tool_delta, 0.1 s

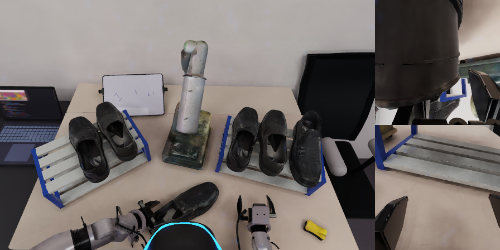R 252 782 279, 9 22 97, 99 -15 -6, 86. L -74 766 233, 56 65 51, -64 -4 77, 38. Camera 837, 2 79 61, 100 -2 0

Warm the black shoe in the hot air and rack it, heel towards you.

R500500500 L503500493501503500501
